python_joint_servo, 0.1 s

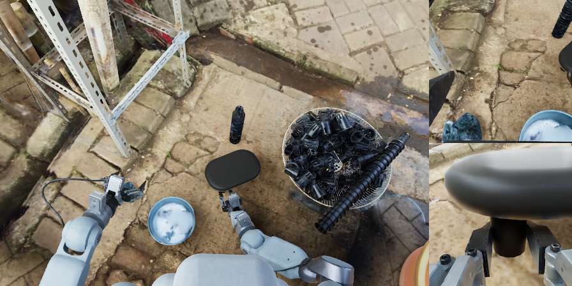R joints -45 66 -49 63 42 25 24, 474 -7 72, 83 42 -37, 45 -90 -1, 31. L joints 105 -44 -55 -127 -47 35 7, 415 316 379, 77 -25 -58, -29 -96 2, 101. Camera 68 22 1519, 39 1 -92, 4 -100 1
right.servo_j([-0.790, 1.158, -0.851, 1.099, 0.736, 0.440, 0.412])
right.gripper.move(0.031)
left.servo_j([1.826, -0.763, -0.965, -2.215, -0.815, 0.616, 0.129])
left.gripper.move(0.101)

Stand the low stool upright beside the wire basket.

right.servo_j([-0.784, 1.205, -0.842, 0.991, 0.728, 0.509, 0.374])
right.gripper.move(0.000)
